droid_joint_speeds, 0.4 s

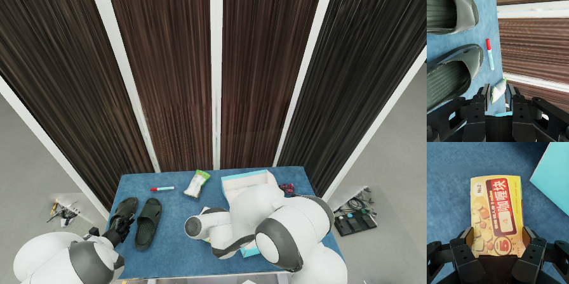R joints -1 22 37 -139 -75 147 82, 397 30 48, 34 -16 -93, -44 -90 -1, 66. L joints 21 -8 23 -165 -105 125 19, 387 399 168, 86 -29 -41, 41 -7 91, 25. Camera -42 -16 1154, 69 3 -73, 3 -100 -2

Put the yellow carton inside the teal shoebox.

[-0.15, -0.64, 0.21, -0.20, 0.97, 0.08, -0.73, 0.69, -0.12, -0.40, -0.25, -0.06, -0.11, 0.27, -0.18, 1.00]
